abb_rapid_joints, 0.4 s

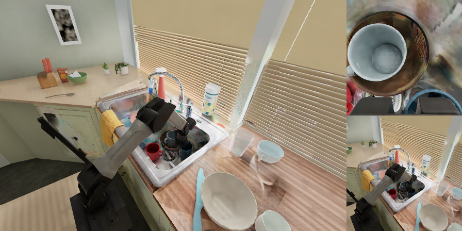R joints 10 157 106 -19 -18 -40, 502 110 -107, 27 36 -89, 80 -61 -1, 7. Camera 47 -316 611, 53 60 -59, 77 -64 5
MoveAbsJ [9.5,157.1,105.8,-19.0,-18.1,-39.8], vmax, fine, tool0;
g_MoveTo 6.6;

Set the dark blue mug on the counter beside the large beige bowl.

MoveAbsJ [9.6,143.3,102.7,-28.8,-17.2,-36.3], vmax, fine, tool0;
g_MoveTo 0.0;
